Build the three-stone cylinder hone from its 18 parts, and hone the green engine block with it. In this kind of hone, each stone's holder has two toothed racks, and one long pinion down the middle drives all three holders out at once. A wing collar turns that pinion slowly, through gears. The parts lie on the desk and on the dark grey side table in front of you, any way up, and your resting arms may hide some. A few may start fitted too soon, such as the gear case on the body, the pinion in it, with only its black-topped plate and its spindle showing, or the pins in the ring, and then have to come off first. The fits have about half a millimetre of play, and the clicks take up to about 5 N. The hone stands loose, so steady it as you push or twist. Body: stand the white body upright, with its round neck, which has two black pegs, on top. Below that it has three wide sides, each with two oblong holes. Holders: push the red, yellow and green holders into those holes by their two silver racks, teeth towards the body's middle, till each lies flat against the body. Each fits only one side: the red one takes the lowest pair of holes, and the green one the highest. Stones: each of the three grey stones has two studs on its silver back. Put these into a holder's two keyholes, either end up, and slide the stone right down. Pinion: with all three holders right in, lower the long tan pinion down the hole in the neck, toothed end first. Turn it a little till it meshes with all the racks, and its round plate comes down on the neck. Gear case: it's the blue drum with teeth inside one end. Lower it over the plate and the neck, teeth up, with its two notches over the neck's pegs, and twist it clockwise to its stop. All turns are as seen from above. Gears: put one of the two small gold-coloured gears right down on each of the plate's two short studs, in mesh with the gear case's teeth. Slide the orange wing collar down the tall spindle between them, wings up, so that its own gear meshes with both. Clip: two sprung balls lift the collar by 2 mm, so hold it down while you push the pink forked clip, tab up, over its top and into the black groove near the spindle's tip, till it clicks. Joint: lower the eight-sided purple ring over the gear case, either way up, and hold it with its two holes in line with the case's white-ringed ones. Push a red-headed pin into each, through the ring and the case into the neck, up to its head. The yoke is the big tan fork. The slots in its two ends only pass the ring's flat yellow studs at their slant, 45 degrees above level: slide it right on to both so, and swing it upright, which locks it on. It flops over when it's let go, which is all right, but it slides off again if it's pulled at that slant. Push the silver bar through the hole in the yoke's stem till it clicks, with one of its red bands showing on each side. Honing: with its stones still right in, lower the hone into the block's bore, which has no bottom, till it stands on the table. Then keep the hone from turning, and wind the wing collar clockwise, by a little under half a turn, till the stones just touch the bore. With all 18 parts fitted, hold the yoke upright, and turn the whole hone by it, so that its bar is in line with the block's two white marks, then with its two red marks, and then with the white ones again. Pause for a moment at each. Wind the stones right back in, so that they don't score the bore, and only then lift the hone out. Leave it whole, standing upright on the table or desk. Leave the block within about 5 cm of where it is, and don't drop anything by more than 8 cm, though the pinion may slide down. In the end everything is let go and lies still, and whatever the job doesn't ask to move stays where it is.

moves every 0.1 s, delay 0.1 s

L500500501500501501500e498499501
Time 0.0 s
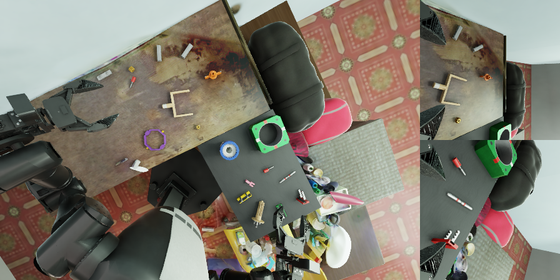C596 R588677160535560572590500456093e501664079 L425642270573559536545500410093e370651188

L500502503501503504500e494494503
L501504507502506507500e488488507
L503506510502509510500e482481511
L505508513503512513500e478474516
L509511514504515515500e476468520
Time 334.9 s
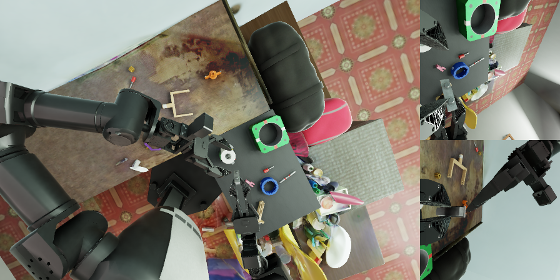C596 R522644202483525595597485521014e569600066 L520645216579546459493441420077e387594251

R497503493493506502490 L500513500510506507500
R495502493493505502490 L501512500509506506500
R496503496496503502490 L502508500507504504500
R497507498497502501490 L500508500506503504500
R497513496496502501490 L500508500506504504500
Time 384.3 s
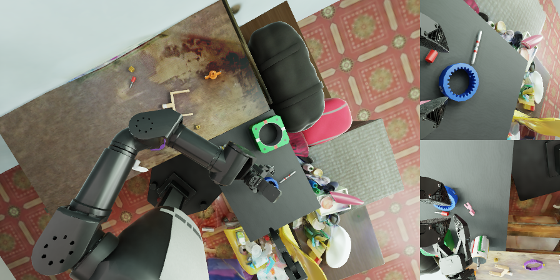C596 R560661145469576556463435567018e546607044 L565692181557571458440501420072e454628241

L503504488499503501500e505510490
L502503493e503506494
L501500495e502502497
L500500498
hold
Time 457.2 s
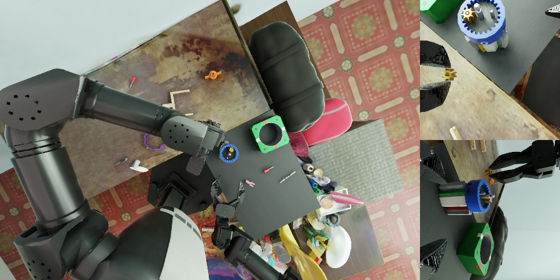C596 R523685193522525594597500477085e571629092 L507681240510599501408509539021e420588258

L534474478499486498490e529491497
L528475475498486499490e529491496
L521477474498486500490e528491495
L516480473498487501490e527491494
L510482472498488503490e527491493
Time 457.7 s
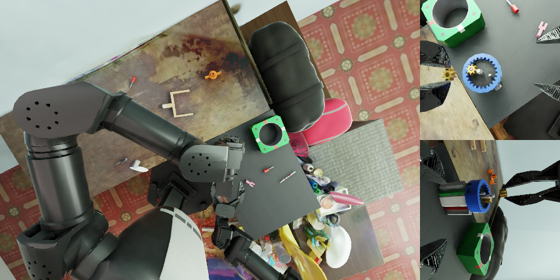C596 R523685193522525594597500477085e571629092 L520669229511599501401511511021e434583256

L504484473498488504490e525492492
L501486475498490504490e522493492
L497489477499491504490e519494493
L496491480499492504490e517495493
L495493483499495504490e514496494
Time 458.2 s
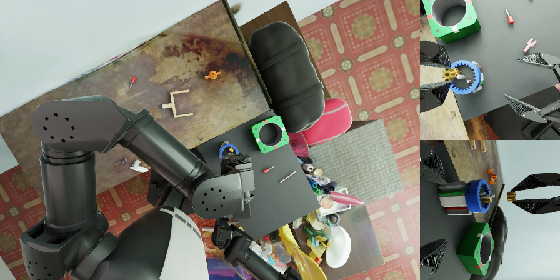C596 R523685193522525594597500477085e571629092 L520662217503600499401503490021e445580252

L496495488500496503490e510497495
L497497492e507498497
L499499496e503499499
hold
hold
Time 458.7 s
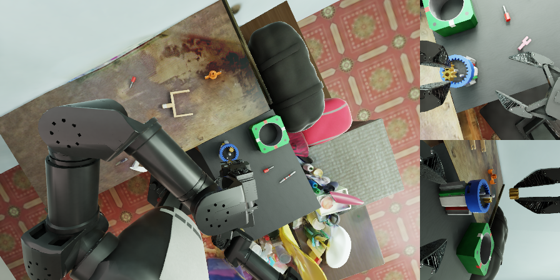C596 R523685193522525594597500477085e571629092 L519660213500600499401500485021e449579251

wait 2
L500505500
L500508500
L500511500
L500511500
L499510500
L499508500
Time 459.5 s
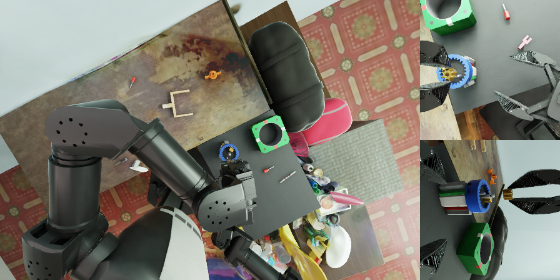C596 R523685193522525594597500477085e571629092 L519663213500600499401500485021e450580251

L500507500
L500507500
L500507500
L500507500
L500506501
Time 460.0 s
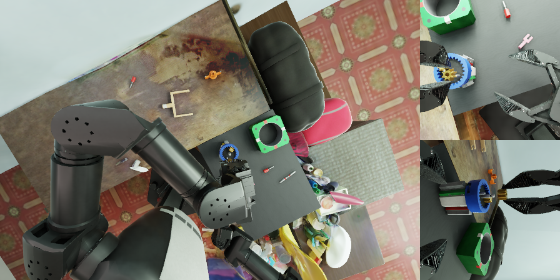C596 R523685193522525594597500477085e571629092 L519666212500600499401500485021e450582251

L500505501
L500505500
L500505500
L500505500
L500504501
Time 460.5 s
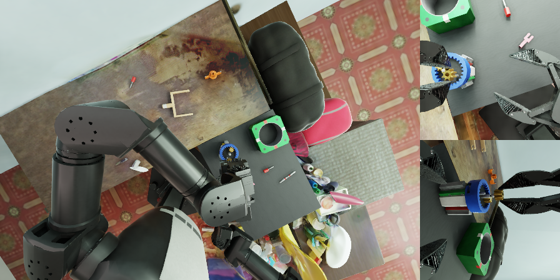C596 R523685193522525594597500477085e571629092 L519668212500600499401500485021e451583251

L500504501
L500504500
L500504500
L500504500
L500504501
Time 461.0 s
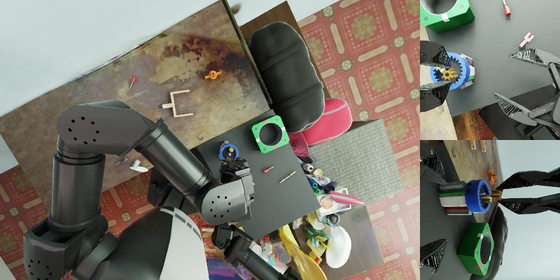C596 R523685193522525594597500477085e571629092 L519669212500600499401500485021e451583251

L500504501
L500505500
L500505500
L500503500
hold
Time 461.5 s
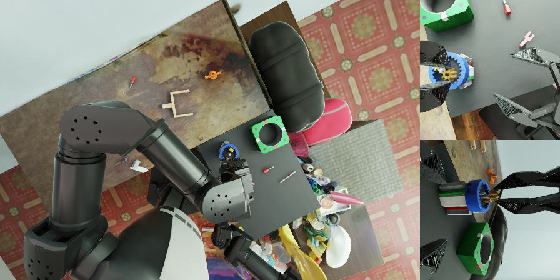C596 R523685193522525594597500477085e571629092 L519670212500600499401500485021e451584251

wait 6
L498503501
L497506502499501500490
L496506502
L497505503
L498505502500501500490
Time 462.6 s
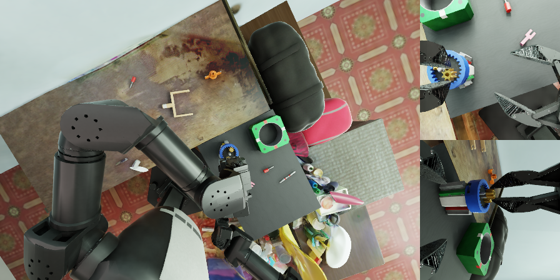C596 R523685193522525594597500477085e571629092 L518673213500600498401500486021e450585252

L498504501
L499504500
L499504500
L499503500
L500503500
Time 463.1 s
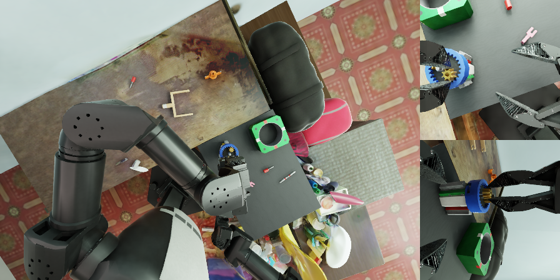C596 R523685193522525594597500477085e571629092 L518675213500600499401499487021e450586252

L500503500
L500504500
L500503500
hold
L500501500
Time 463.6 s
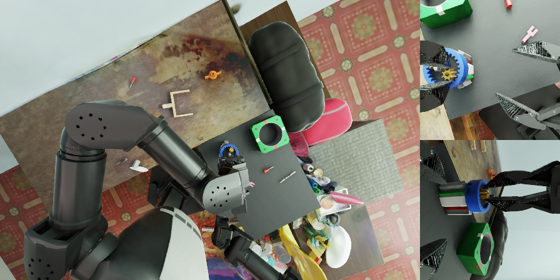C596 R523685193522525594597500477085e571629092 L518676213500600498401499487021e450587252

L500502500
L500503500
L500503500
L500503500
L500502500
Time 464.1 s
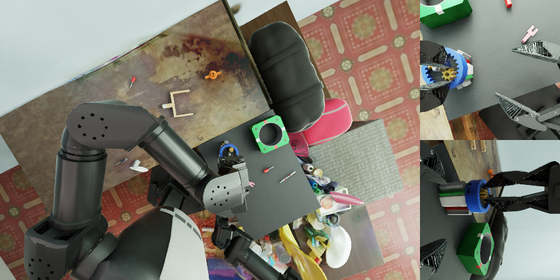C596 R523685193522525594597500477085e571629092 L518677213500600498401500487021e450588252

L500502500
L500502500
L500503500
L499503500
L499503500
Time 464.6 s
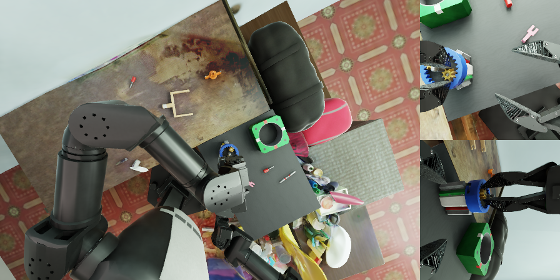C596 R523685193522525594597500477085e571629092 L518678213500600498401500487021e450588252

L499503500
L499503500
L499503500
L499503500
L499503500
L499503500
L499503500
L499503500
L499503500
L499503500
L499503500
L499503500
L499503500
L500501500
L500500500
L500500500500500500514
L500500500500500500511
L500500500500500500509
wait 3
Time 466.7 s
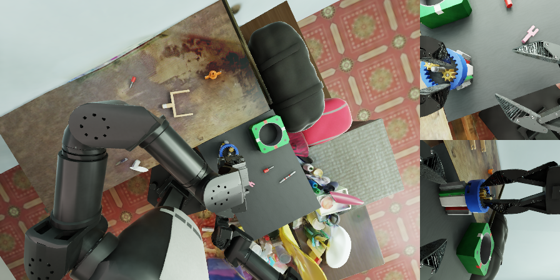C596 R523685193522525594597500477085e571629092 L518678213500600499401500487030e450588252

hold
L500496500
L500491500
L500486500
L501484501
L501487501
L501487501
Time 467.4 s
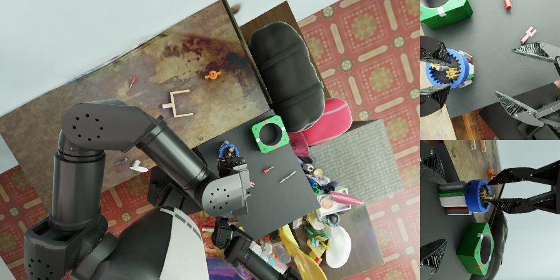C596 R523685193522525594597500477085e571629092 L518674213499600498401499487030e450585252

L500485501
L501483501
L501485501
L501485501500500499507
L501484501500500500507
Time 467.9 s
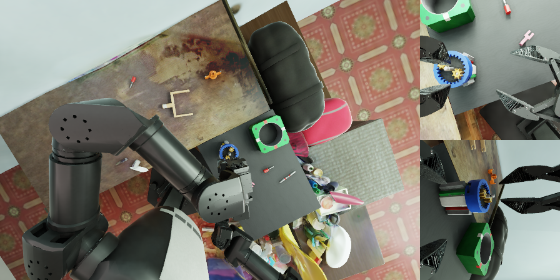C596 R523685193522525594597500477085e571629092 L518667213499600498401499487031e449582252

L501483500500500500505
L502487501
L502493501
L501497501
hold
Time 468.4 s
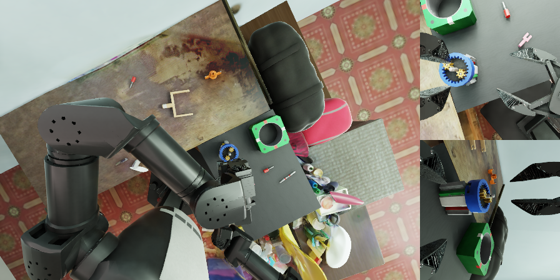C596 R523685193522525594597500477085e571629092 L518662213499600498401499487036e448580251

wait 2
L503504510501498499500e499501501
L509518536505495499500e499504501
L511536573511491500500e498508502
L502549607517489503500e497511503
L485554630522489506500e496514504
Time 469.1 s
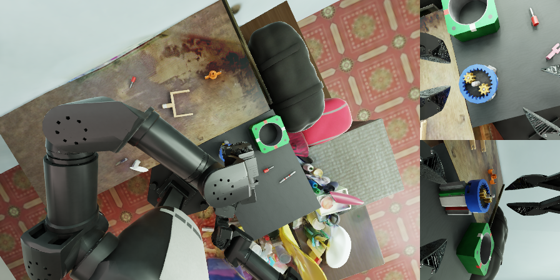C596 R523685193522525594597500477085e571629092 L523670234501600510402503480036e447581252

L467549639524490508500e495514504
L453538630523493510500e494512504
L452523606520495510500e495509503
L465512566513497507500e497506502
L484505526505499503500e498503501
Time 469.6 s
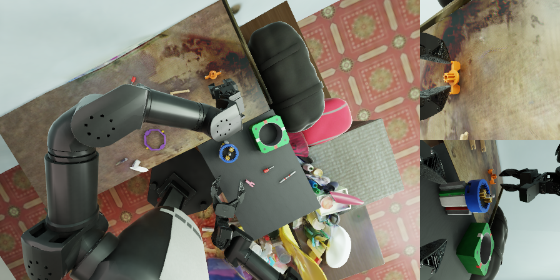C596 R523685193522525594597500477085e571629092 L507688294486588545405501469036e445587254

L496502506
hold
hold
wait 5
L498506503
L497511506
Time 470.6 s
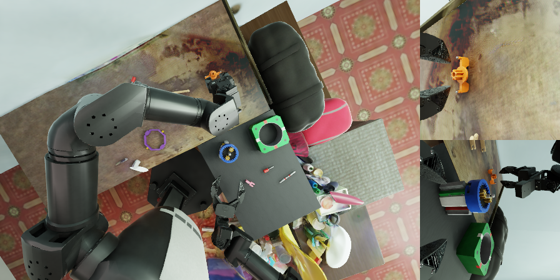C596 R523685193522525594597500477085e571629092 L505689298485587548405500469036e444588254

L496513507
L497512507
L497512506
L497512505
L498509504
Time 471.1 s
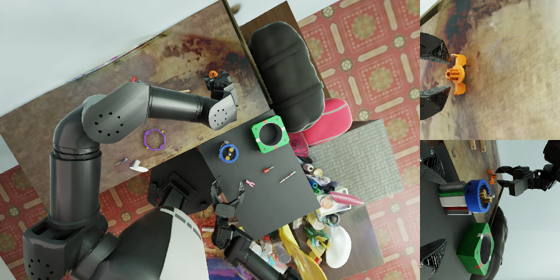C596 R523685193522525594597500477085e571629092 L503695302485587548405500469036e445591254

L499507504
L500507504
L500508503
L500505501
L501502500500500500464
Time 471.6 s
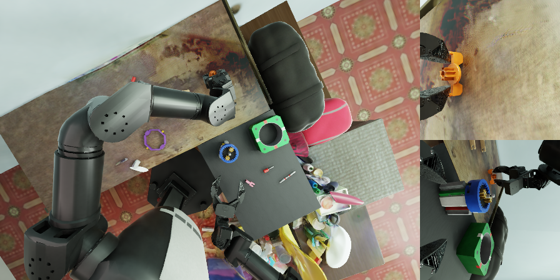C596 R523685193522525594597500477085e571629092 L502699304484587548405500469036e445594254

L501501499500500500464
L501501498500500501474
L501501497500501501481
L501501497500501500481
L500501498500500500481
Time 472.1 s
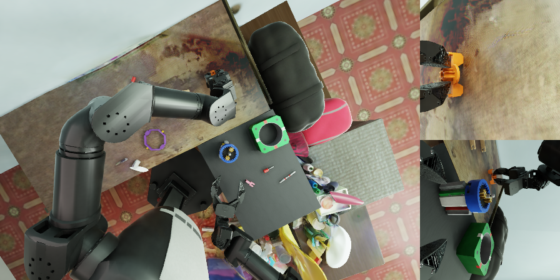C596 R523685193522525594597500477085e571629092 L503699304484586548405500469021e445594254

L500495499
L500489499
L501489500
L500487503
L500485503
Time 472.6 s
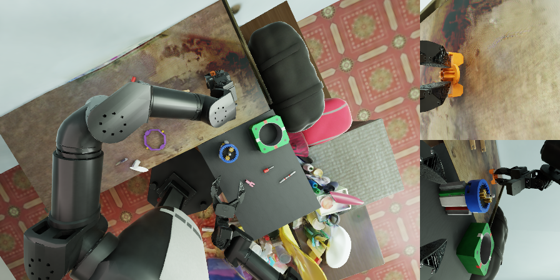C596 R523685193522525594597500477085e571629092 L503696303484586548405499469021e445592254

L500482504
L501488503
L500494502
L500497502
L500497503
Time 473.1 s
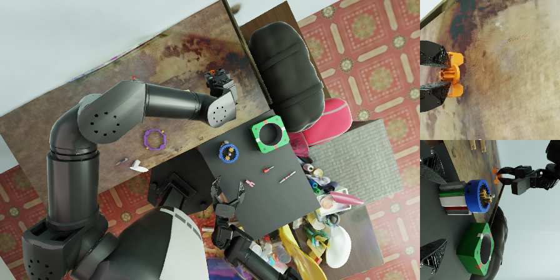C596 R523685193522525594597500477085e571629092 L503692303484586548405500469021e444590254

L500497503
L500497503
L500498502
L500499502
hold
hold
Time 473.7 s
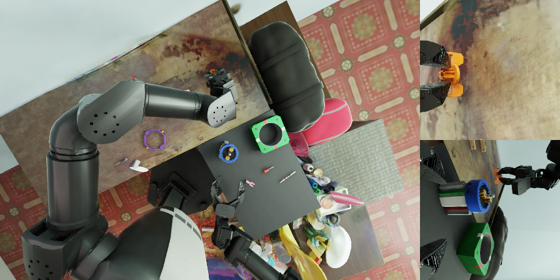C596 R523685193522525594597500477085e571629092 L503692304484586548405500469021e444589254

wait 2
L514496489498503498490e502495499
L547486458493511492490e509484495
L587470413488521486490e518470489
L605453371484529483490e525459482
L565466412490520489490e516472487
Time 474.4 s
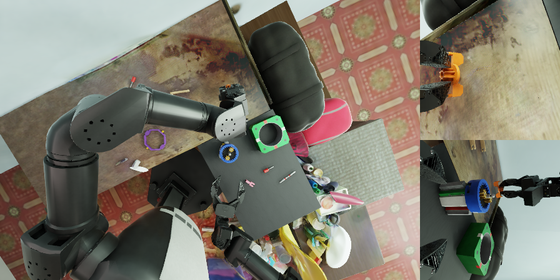C596 R523685193522525594597500477085e571629092 L525685280504593537401510486021e448582252

L550463400491522490490e515469484
L543459361486527490490e518461477
L531467394491522493490e515471481
L511474411493518496490e510475482
L499478405491518497490e510474480
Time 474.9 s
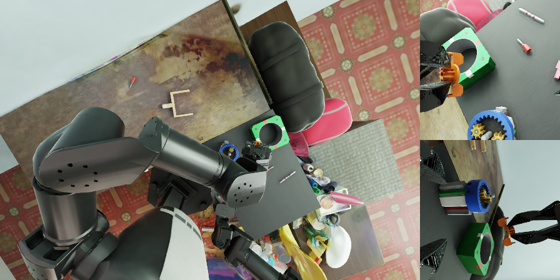C596 R523685193522525594597500477085e571629092 L546667226528595512405526520021e455566243

L497481417494517498490e509477482
L497492469499507499490e504490492
L500498493
L500499498
hold
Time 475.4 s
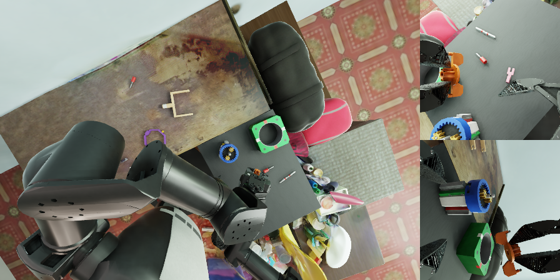C596 R523685193522525594597500477085e571629091 L545662203531595501410529533021e458559238

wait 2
R504497502502500499500e500500499
R514489505507501494500e499500496
R526480507512503488500e498501493
R533473506515504484500e497501491
R535469503517504482500e497500490
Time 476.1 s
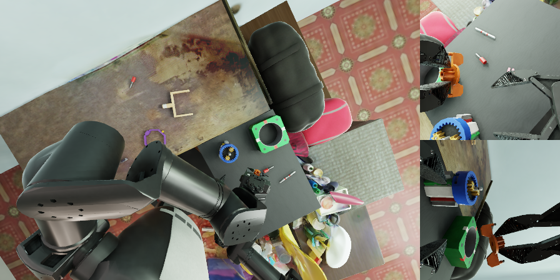C596 R529678195526510596596492475085e570629090 L545662202532595501411530533021e458559238

R532471498517503481500e497500489
R526476494515502482500e497500490
R520482493511501485500e498499492
R512490496506501491500e499499494
R506497498502501496500e499500497
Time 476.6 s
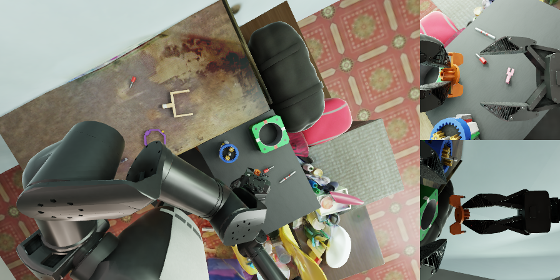C596 R542665194527477594590472467085e569629085 L545662202532595501411530533021e458559238

hold
hold
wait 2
R501500500500500500506
R501500500500500500506
R500500500500500500505
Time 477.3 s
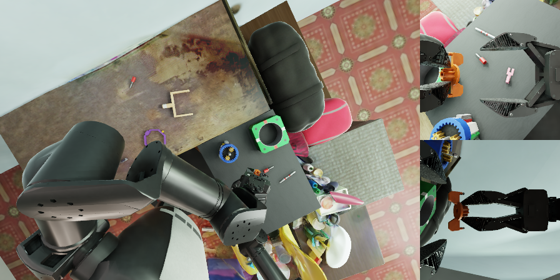C596 R543665193527475593589470466087e569629085 L545662202532595501411530533021e458559238

hold
hold
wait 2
R501498506
R503497511
R503494516
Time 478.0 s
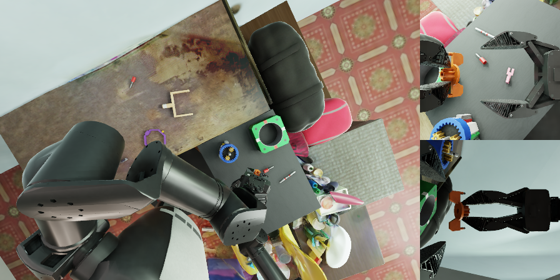C596 R543665194527476593589470466091e569629085 L545662202532595501411530533021e458559238

R503494516500500501500
R503495512
R502495510
R501495510
R501496509e498503499
